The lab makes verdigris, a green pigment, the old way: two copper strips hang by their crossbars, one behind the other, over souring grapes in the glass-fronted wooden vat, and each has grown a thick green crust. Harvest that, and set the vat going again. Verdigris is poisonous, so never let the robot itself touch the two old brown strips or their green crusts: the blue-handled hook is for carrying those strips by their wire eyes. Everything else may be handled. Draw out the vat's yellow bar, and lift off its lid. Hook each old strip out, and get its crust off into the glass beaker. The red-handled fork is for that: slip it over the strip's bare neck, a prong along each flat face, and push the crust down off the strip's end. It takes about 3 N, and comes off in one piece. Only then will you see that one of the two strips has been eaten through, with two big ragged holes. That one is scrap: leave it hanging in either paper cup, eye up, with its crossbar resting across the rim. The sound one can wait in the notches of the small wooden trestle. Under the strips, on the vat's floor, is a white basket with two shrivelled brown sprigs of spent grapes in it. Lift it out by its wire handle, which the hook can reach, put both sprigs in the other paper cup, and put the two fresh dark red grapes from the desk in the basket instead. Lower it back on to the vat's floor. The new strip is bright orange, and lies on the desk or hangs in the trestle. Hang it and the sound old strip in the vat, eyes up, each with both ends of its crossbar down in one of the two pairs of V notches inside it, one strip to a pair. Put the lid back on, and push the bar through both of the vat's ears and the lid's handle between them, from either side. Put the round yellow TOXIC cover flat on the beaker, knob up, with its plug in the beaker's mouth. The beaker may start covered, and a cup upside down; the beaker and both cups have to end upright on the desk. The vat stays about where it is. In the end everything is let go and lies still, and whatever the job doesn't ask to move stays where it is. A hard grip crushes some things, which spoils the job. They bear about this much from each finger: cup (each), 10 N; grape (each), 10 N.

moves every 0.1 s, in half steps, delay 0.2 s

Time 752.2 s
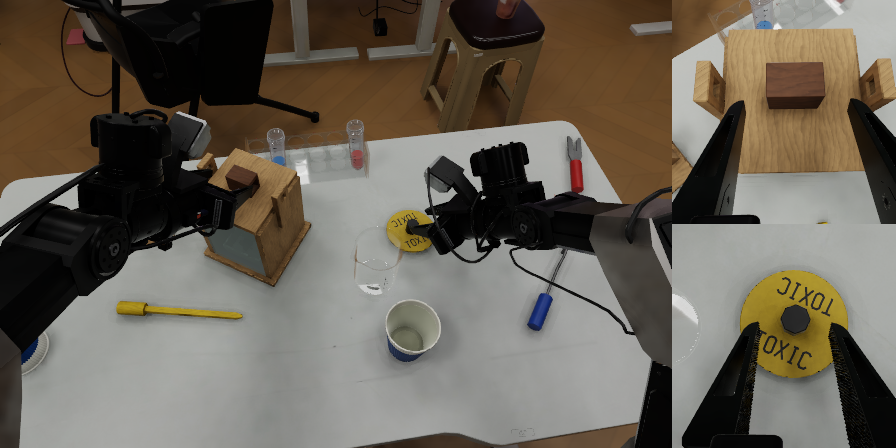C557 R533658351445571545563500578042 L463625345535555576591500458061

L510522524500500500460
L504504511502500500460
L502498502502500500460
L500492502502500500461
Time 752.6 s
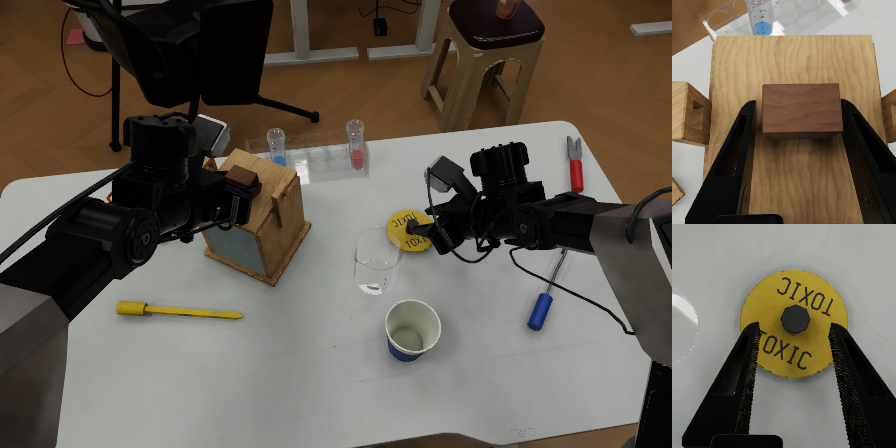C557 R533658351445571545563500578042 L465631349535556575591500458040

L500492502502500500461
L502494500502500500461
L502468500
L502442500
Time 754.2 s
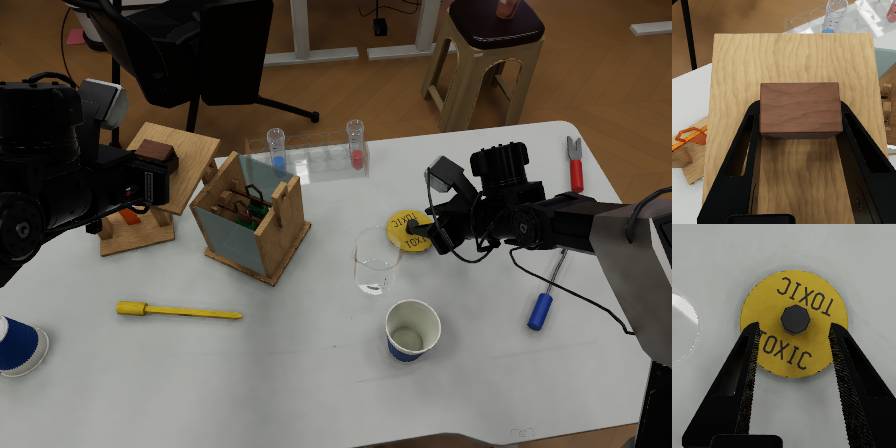C557 R533658351445571545563500578042 L439608341519553583597503476040

L419496486500488500490
L445494489502492500490
L448498493502494500490
L438502494502494500490
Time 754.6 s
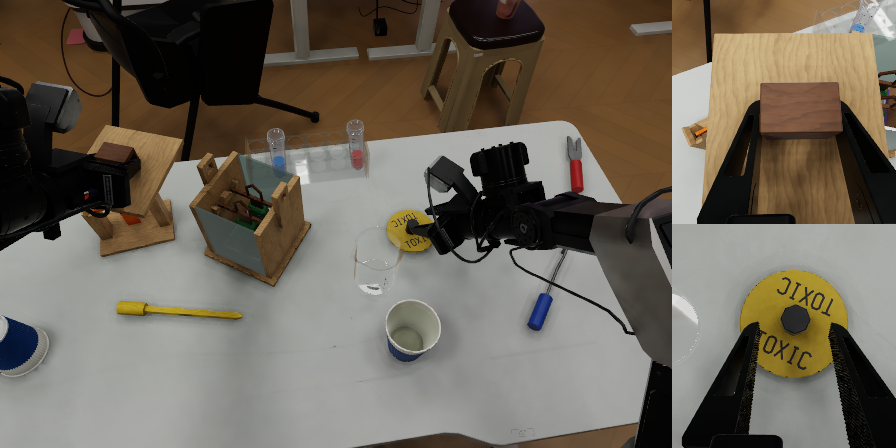C557 R533658351445571545563500578042 L428608338514553584598503482040

L418506492502488500490
L442502494502492500490
L448508495500494500490
L440514498500494498490
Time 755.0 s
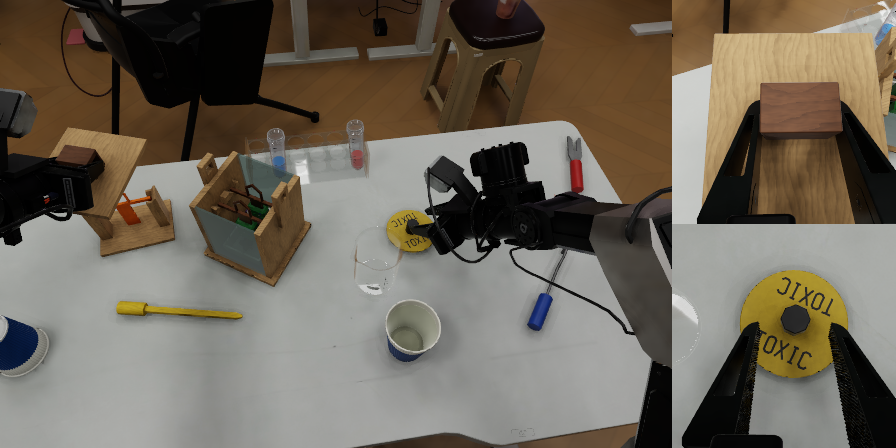C557 R533658351445571545563500578042 L416609337510552585599503487040

L421520499500490500490
L445516501500492500490
L451524504498494500490
L444532505498494498490
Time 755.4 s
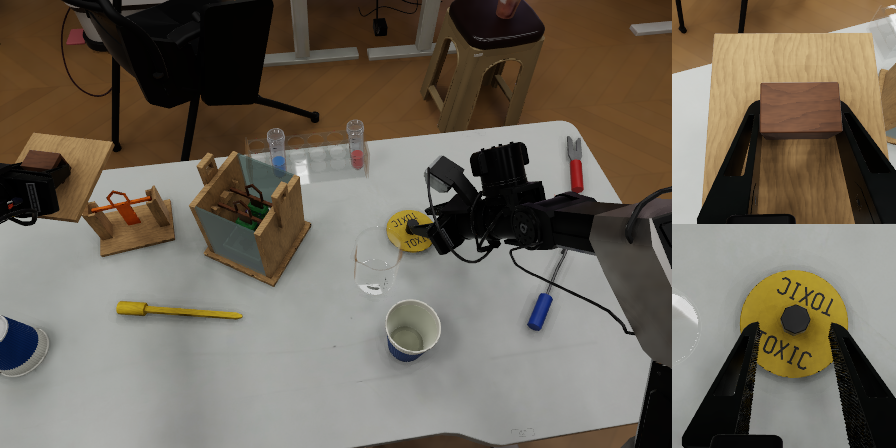C557 R533658351445571545563500578042 L405611337505552585600503492040

L428536506500490498490
L451526504500494500490
L456534507498496500490
L451538512500496500490
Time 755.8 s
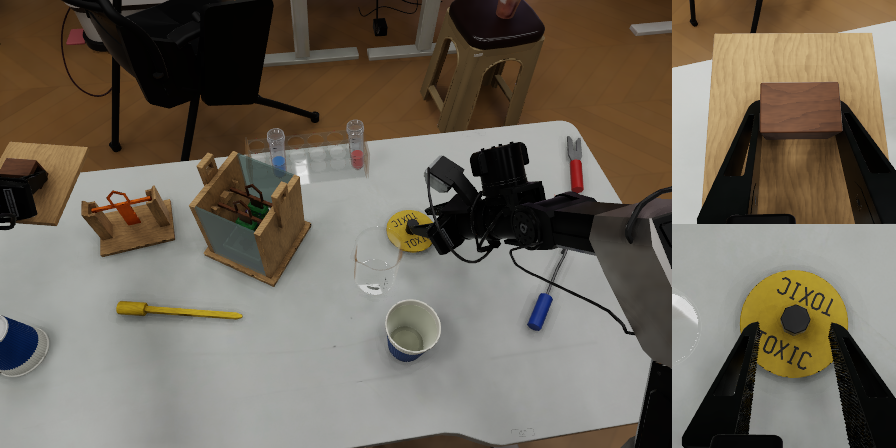C557 R533658351445571545563500578042 L395617338502553585600502496040

L439550512498492500490
L458538507
L466544510
L461548516498498500490
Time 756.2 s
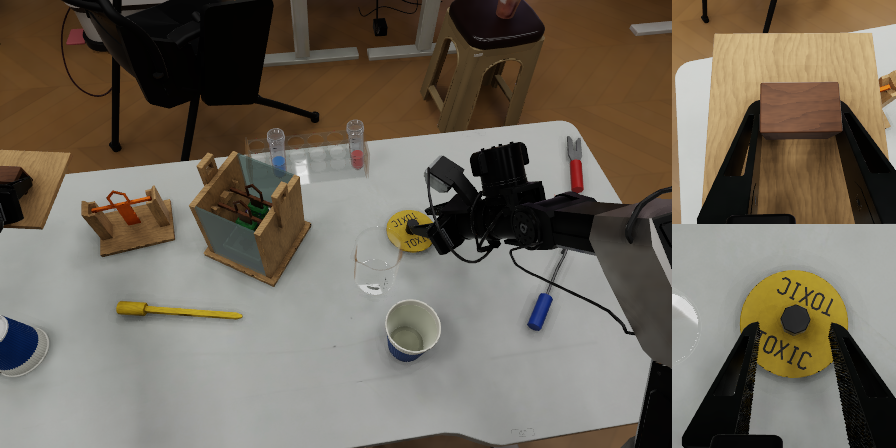C557 R533658351445571545563500578042 L386625341500553585600501500040

L452556518500494500490
L466542510
L472546511498496498490
L471552517
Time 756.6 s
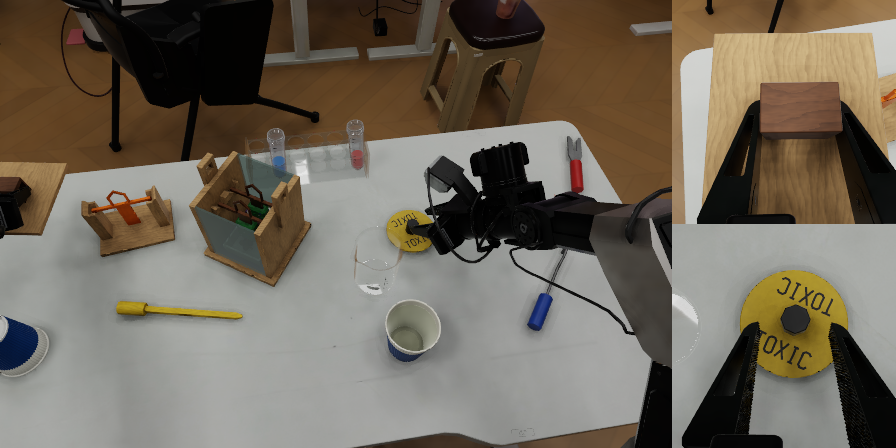C557 R533658351445571545563500578042 L380633344498553585600501502040

L464562522498496500490
L473546514
L479548517
L476552522500496500490
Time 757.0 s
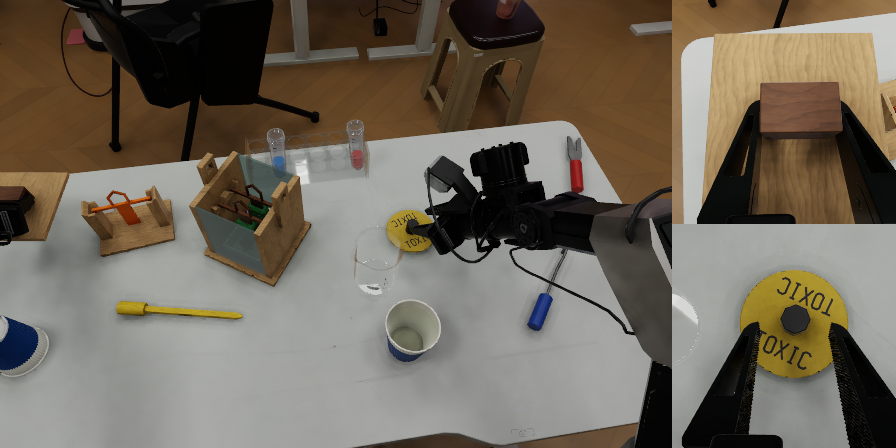C557 R533658351445571545563500578042 L375644347497555584600500504040

L474558524
L479546515
L484542511498498498490
L486536512
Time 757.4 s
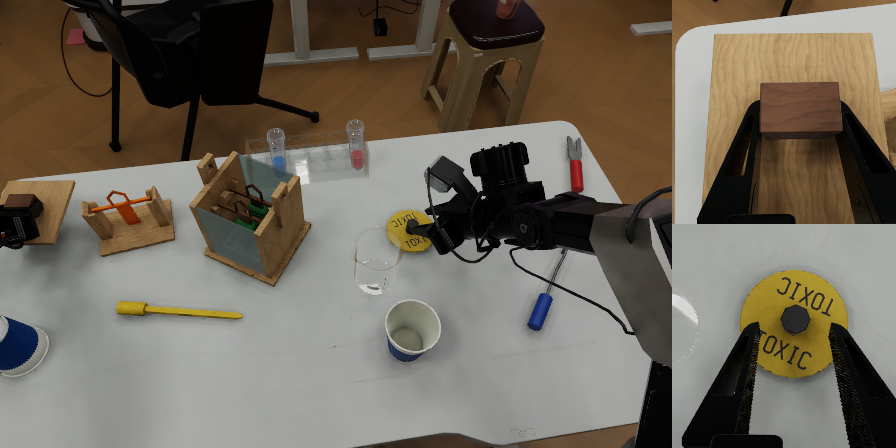C557 R533658351445571545563500578042 L371654351496555583600501505040

L485528514
L488528510500498500490
L491524507
L493510505
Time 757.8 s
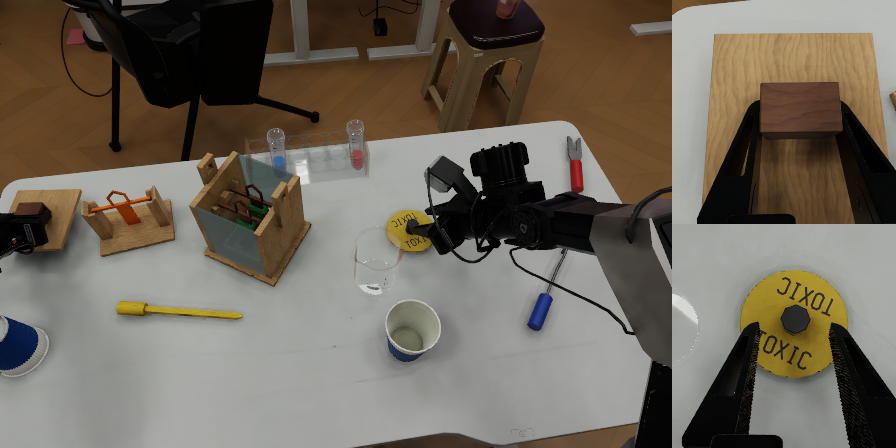C557 R533658351445571545563500578042 L370661353495556583600500506040

L493506503
L493508503
L496514501
L496518499
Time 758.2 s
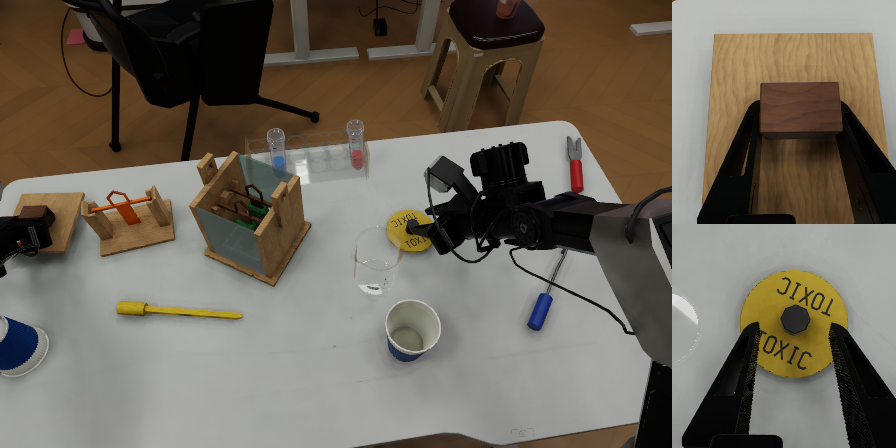C557 R533658351445571545563500578042 L369663354495555583600500506040

L496518497
L496512497
L496506497
L496500499
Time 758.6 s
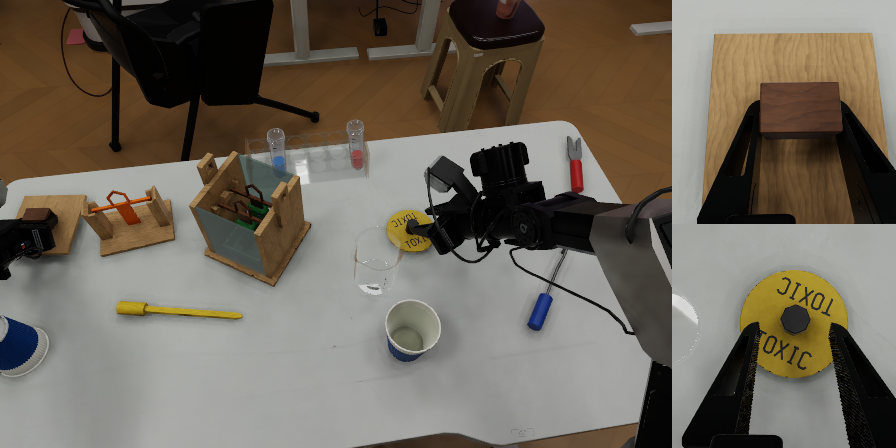C557 R533658351445571545563500578042 L369666354495556583600500506040

L496498499
L496500499
L496500499
L496500499
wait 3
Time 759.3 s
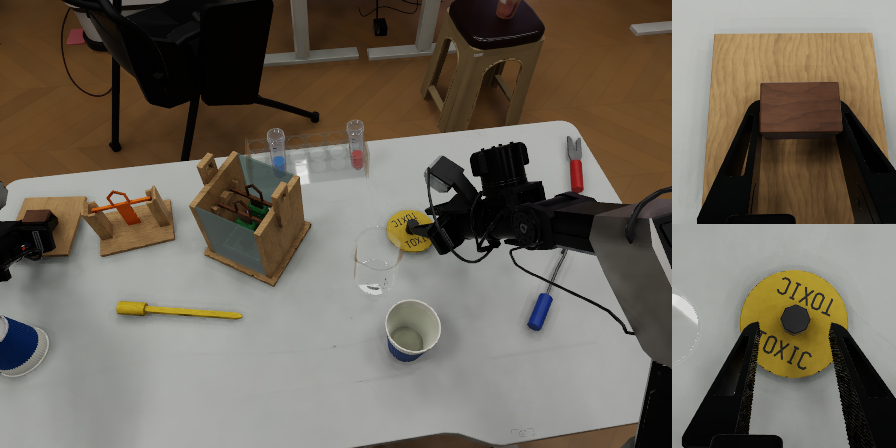C557 R533658351445571545563500578042 L369666353495555583600500506040

hold
L500500500500498500522
L500500500500498500522
L502500500498500500518
hold
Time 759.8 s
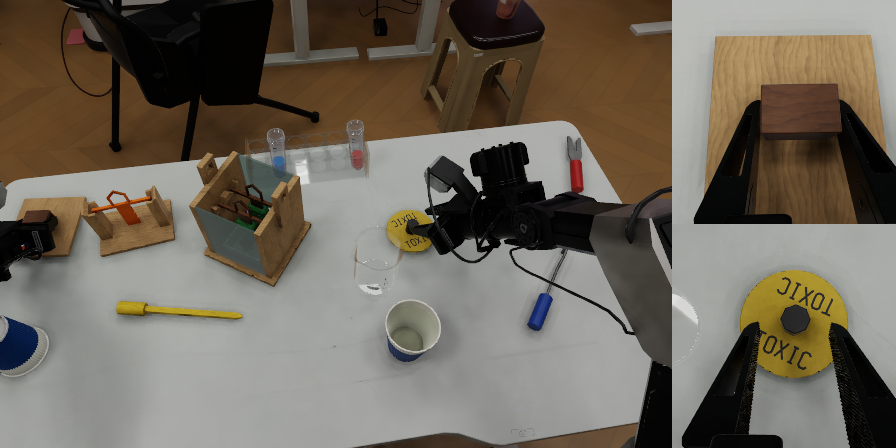C557 R533658351445571545563500578042 L368665354494555584600500507059

hold
L502504498
L500504498
L502472476
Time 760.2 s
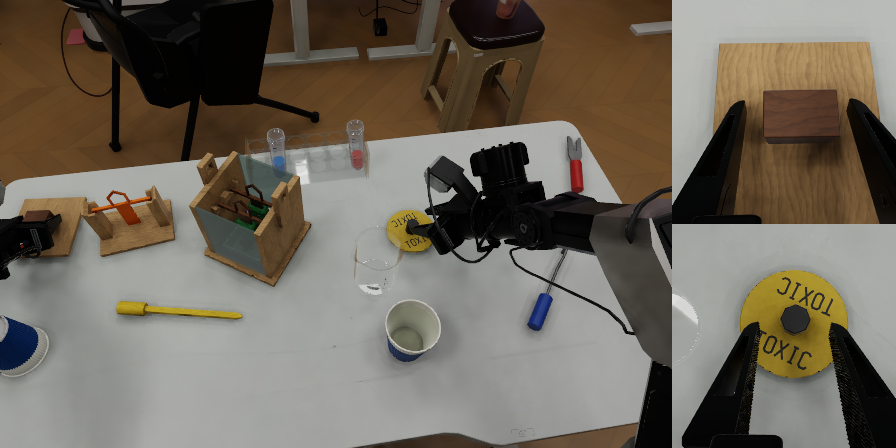C557 R533658351445571545563500578042 L368665354494555584600500507060

L503438456
L503412434498500500500
L502410419496498499500
L506426406492496499500
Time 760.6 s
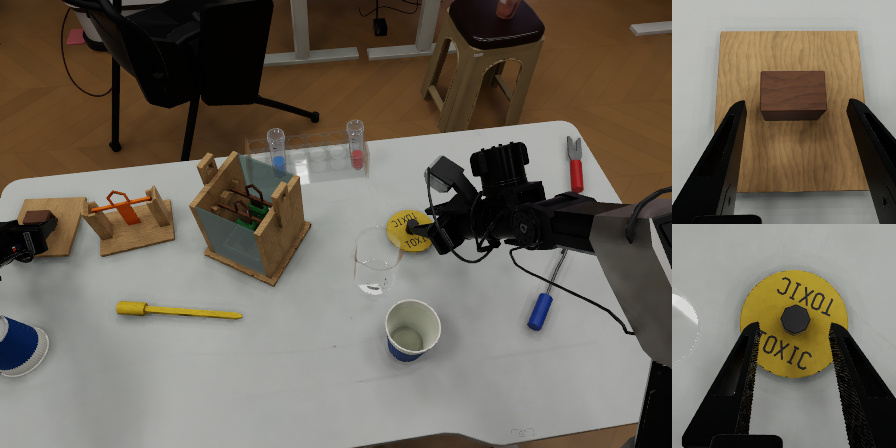C557 R533658351445571545563500578042 L369656347494556582600500507060

L511436400490498498500
L513450411490498498521
L509460422490498498521
L510468429490500498511
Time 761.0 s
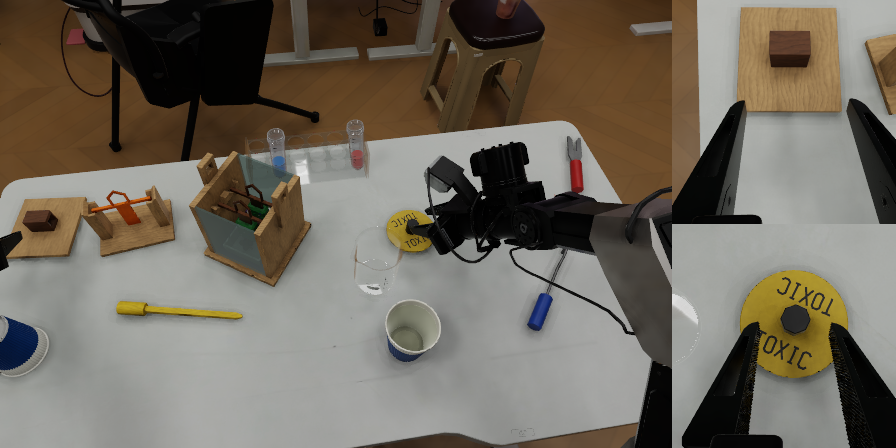C557 R533658351445571545563500578042 L371642327493562578600500509075

L505482456
L510488455494500497500
L514488440492502499500
L515486423488502498500
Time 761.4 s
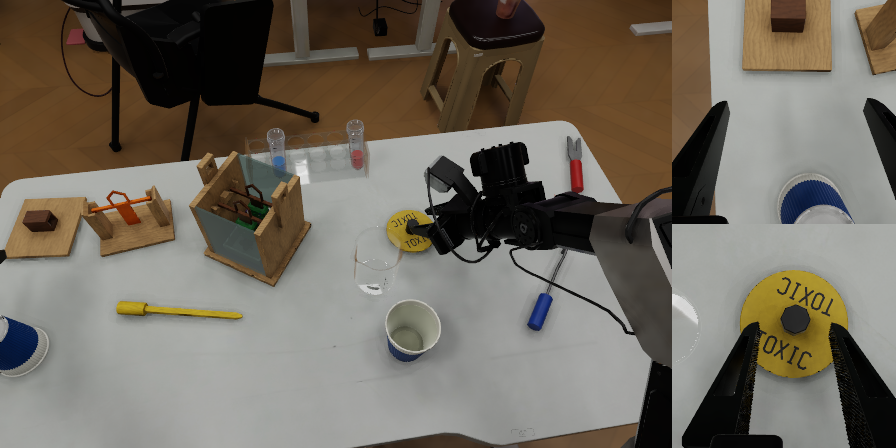C557 R533658351445571545563500578042 L372639318493565575600499509081

L508482453
L510496453492502499500
L517508438488504498500
L518512430486504498500
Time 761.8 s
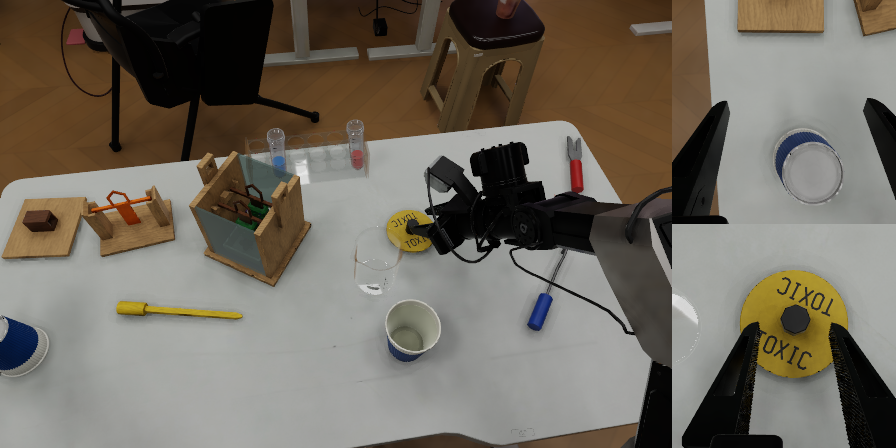C557 R533658351445571545563500578042 L375637305495571570600500507081

L512502453492502499500
L509514469492502499500
L508526475490506500500
L508530475490506500500
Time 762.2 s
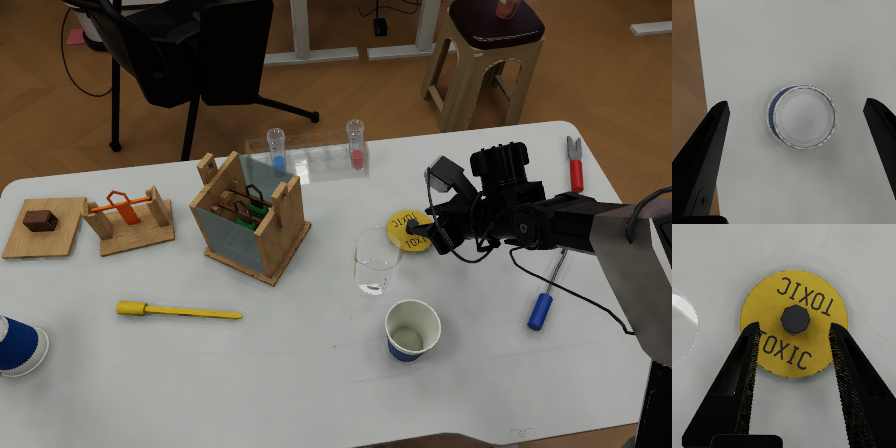C557 R533658351445571545563500578042 L377639296497575566600500505081

L506524479492504499500
L505520483492502499500
L504516487494502499500
L504514489494502499500
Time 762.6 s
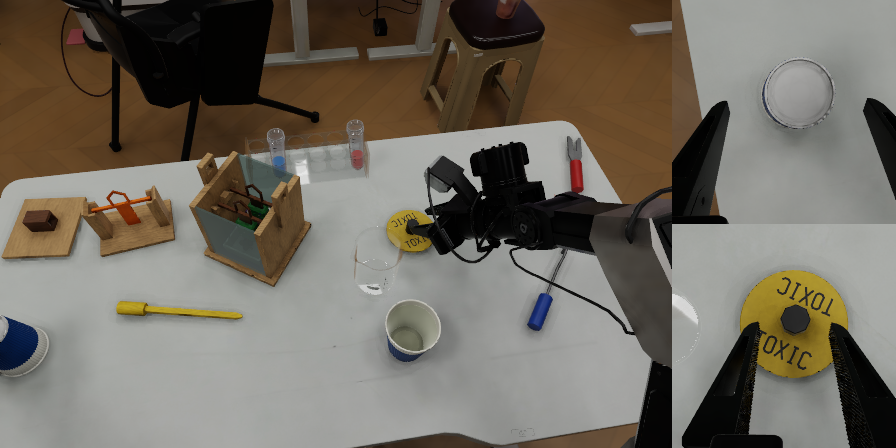C557 R533658351445571545563500578042 L378643293498579562600501502081

L504514489494502499500
L502514488
L502516488496502501500
L501510492
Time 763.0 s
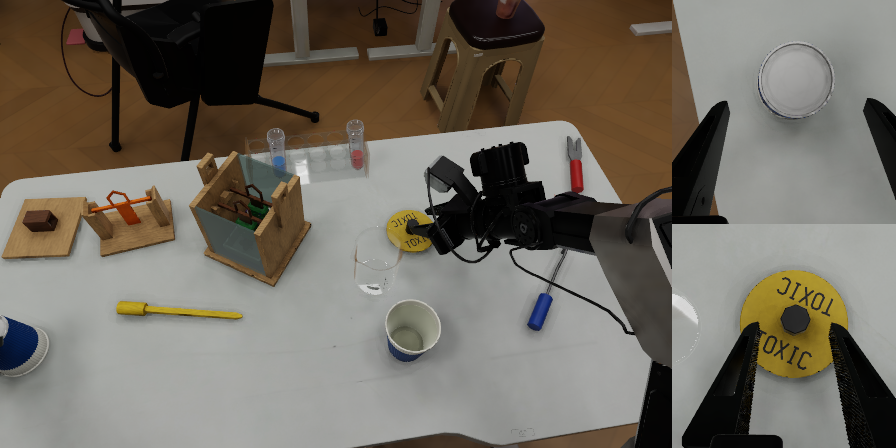C557 R533658351445571545563500578042 L379645291499581559600500501081

L500504498
hold
hold
L498512510
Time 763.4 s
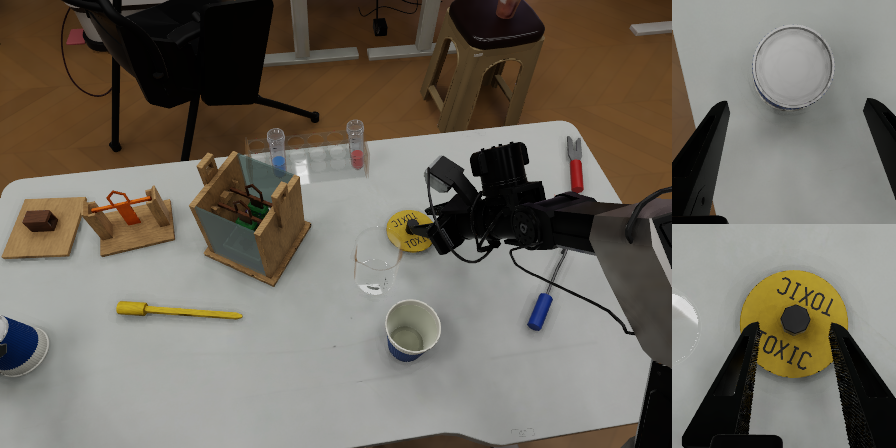C557 R533658351445571545563500578042 L380646290500582558600500500081

L499526520
L500534522
L503532519
L502524514
L503514509
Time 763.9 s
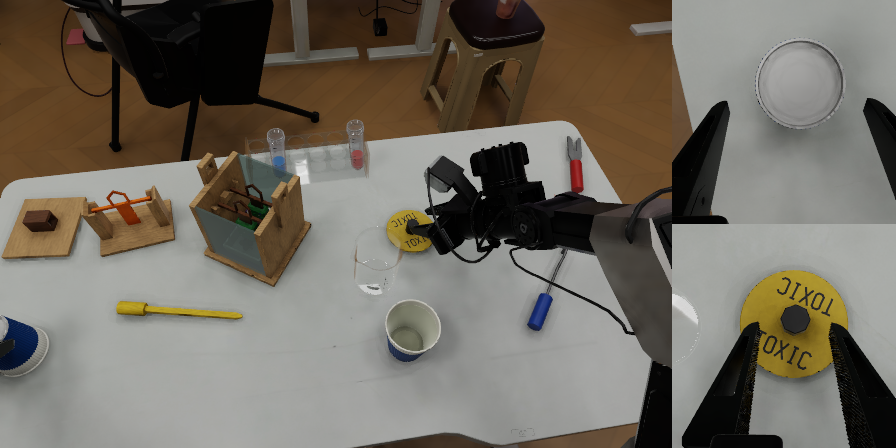C557 R533658351445571545563500578042 L379652294499581558600501500081

L501512508
L500512510
L500514510
L503514509
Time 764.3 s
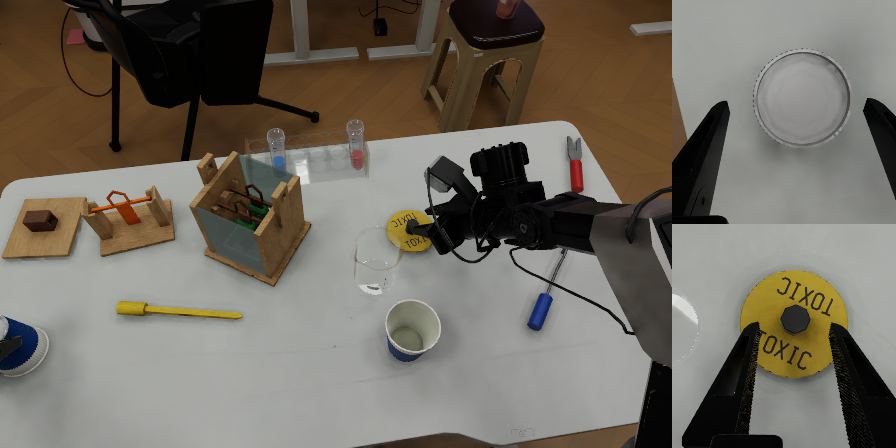C557 R533658351445571545563500578042 L379654296499581558600501500081

L503514509
L501512506
L501508504498500498495
L502504502500500498495
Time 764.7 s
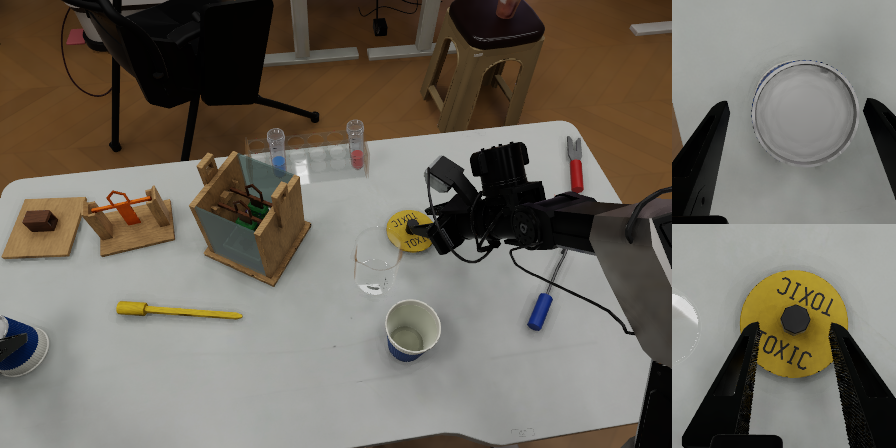C557 R533658351445571545563500578042 L379656297499581558600501500080

L502502502500500498495
L502500500500500498495
L502500502500500500495
L502500502500500500495
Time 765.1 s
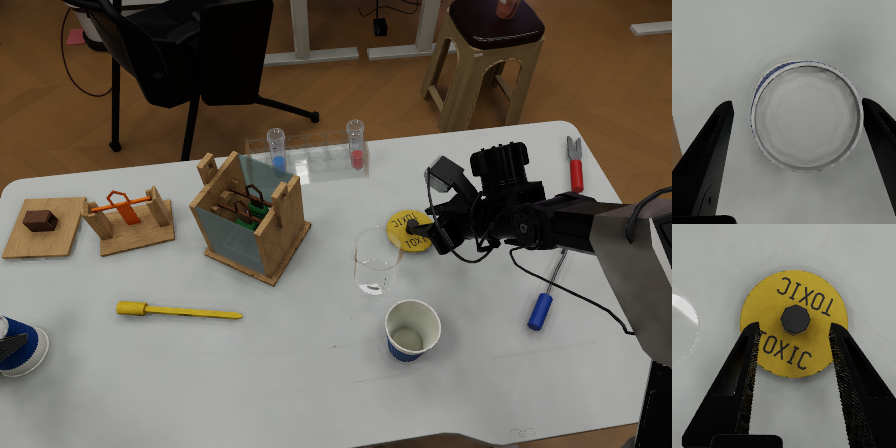C557 R533658351445571545563500578042 L379656297499582558600501500074

L502500500500500498495
L500500500500500500495
L500500500500500500495
L500500500500500500495
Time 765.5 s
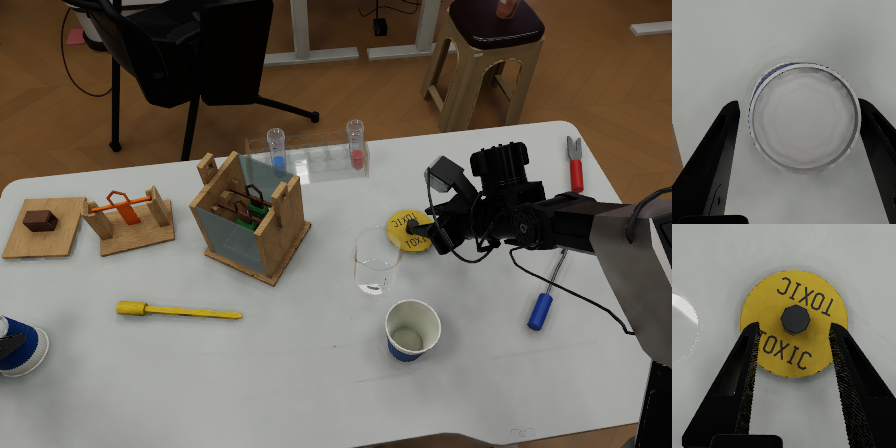C557 R533658351445571545563500578042 L379656297500582558600500500066

L498500500500500500495
L500500500500500500495
hold
hold
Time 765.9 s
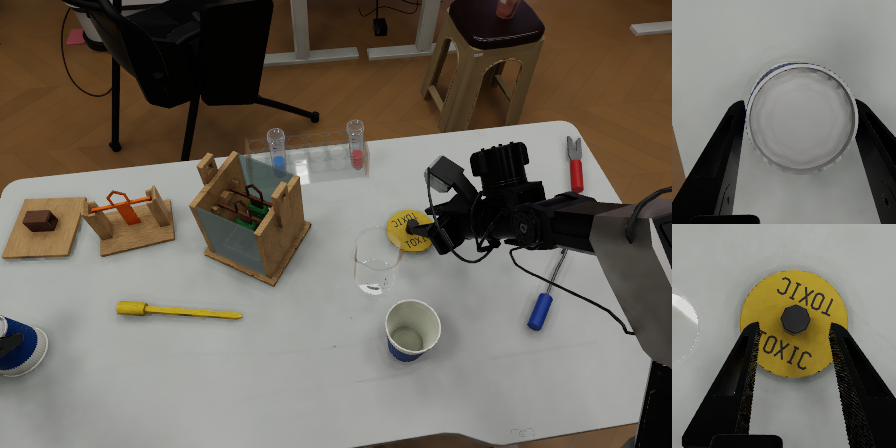C557 R533658351445571545563500578042 L379656297500582558600500500060

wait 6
R487460484496502511500 L502460500502500498500
R474420465492504521500 L504420501507500497500
R461392457495502528500 L520400512522496492500
R451390453495500530500 L536402516531492485500
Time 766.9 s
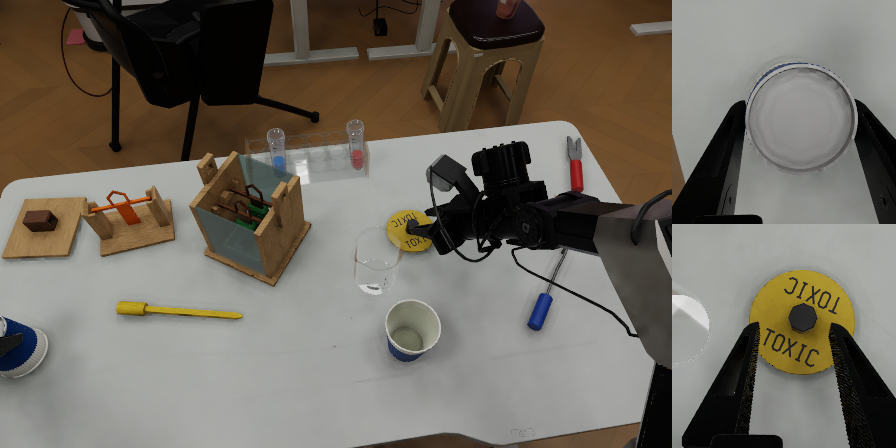C557 R532652348442569543565508576042 L380651297502582558600498499060

R444404450493498531500 L552422515530492479500
R437410451492498533500 L560434516528494476500
R433420452492496533540 L566438517526494476500
R431428452492496535540 L568440518524494476500
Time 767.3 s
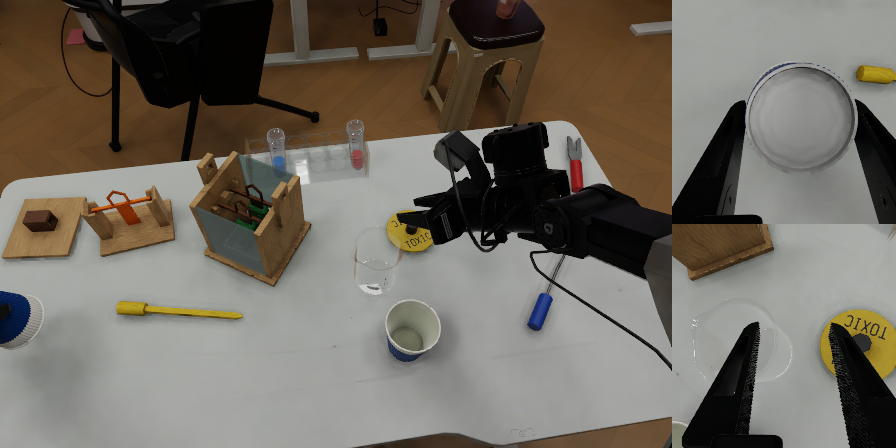C557 R520630338426554540561529574049 L390633301510565575598479506060

R429440453492496535538 L568444518525496474500
R429450453490492535519 L568448518523498473500
R432460458490492533508 L562454515521498473500
R435466465491494531500 L560454514520500475500
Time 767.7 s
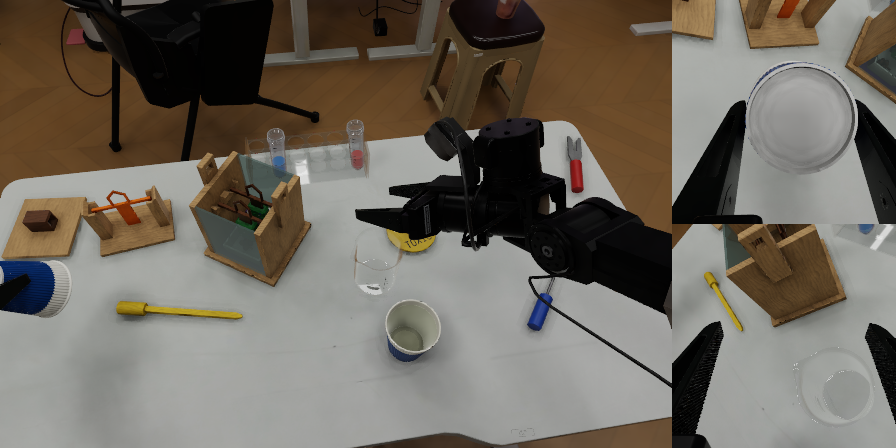C557 R506617330413535535549549572093 L403622305517550585591458506060

R454478472495494519500 L541470509513502484500
R454480474494492521500 L541470507513502482500
R444476472489492529500 L549462510515500472500
R455488476493494519500 L539472507511502482500
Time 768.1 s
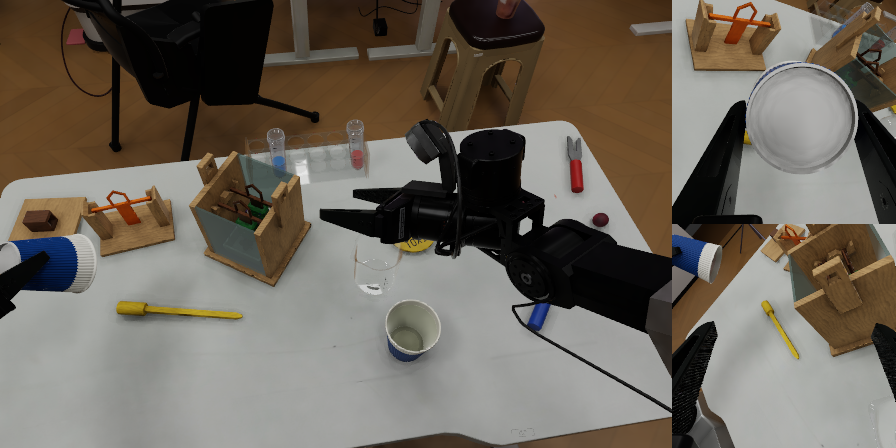C557 R498611326408522532538559571094 L410616307522539589584446503060

R453492478493492519500 L539470507513504482500
R443480476489492529500 L549464508515502472500
R434478472488490533500 L558458508518504469500
R432482470486488532500 L558458506516506468500
